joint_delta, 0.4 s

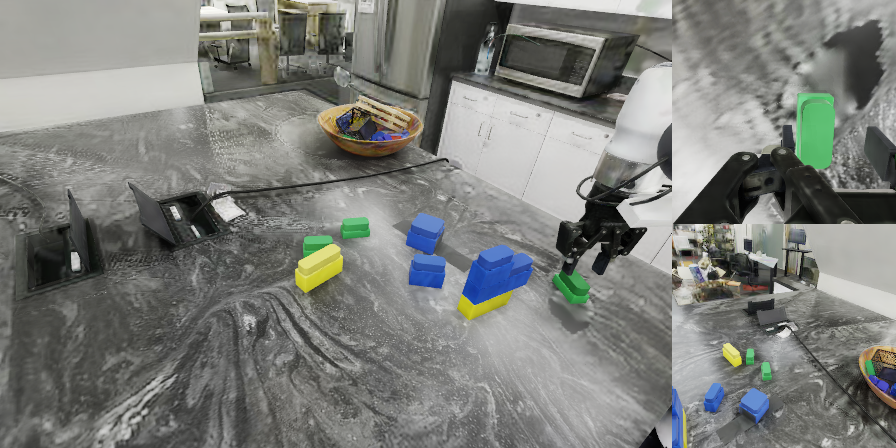R joints -18 -44 -5 -169 -1 122 30, 256 -97 68, -5 7 -100, 79 61 0, 56. Camera 375 574 499, 43 -70 -57, -84 -55 4

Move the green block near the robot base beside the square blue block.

R490516492490488528488501
